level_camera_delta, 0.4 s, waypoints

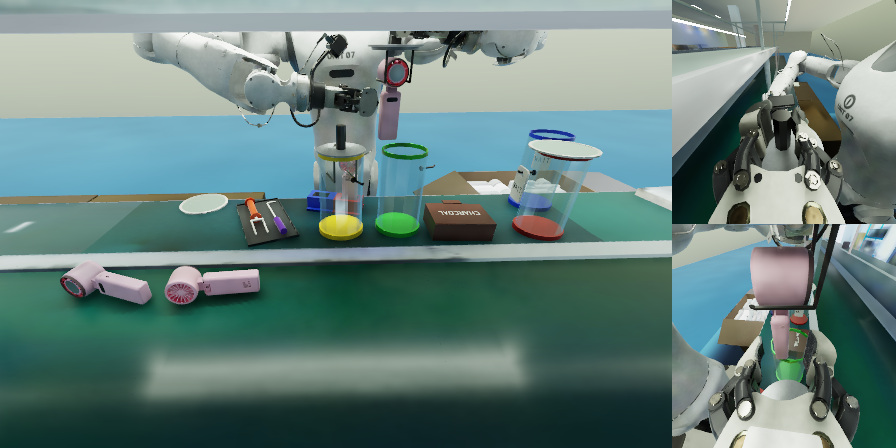R 82 104 758, 98 11 15, 15 0 -99, 57. L 120 -51 765, -99 -14 0, 0 -1 100, 24. Camera 441, 0 50 87, 100 1 0

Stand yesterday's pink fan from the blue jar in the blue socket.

R533505512501499500497 L500500500500500500476
